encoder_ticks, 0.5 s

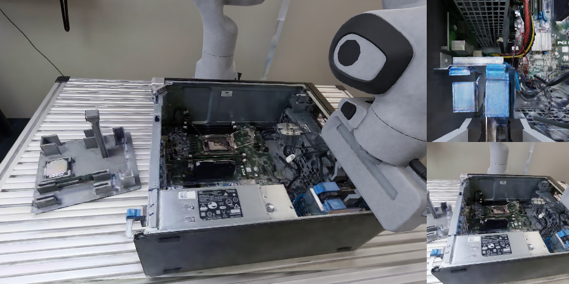R joints 27 22 10 -119 -7 140 153, 471 350 168, 0 -1 -100, -92 -39 0, 22. Camera 765 150 477, -71 -11 -69, -26 96 11
2353,2301,2162,695,1972,3643,3792,22

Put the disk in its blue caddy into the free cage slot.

2355,2296,2162,691,1970,3647,3796,37
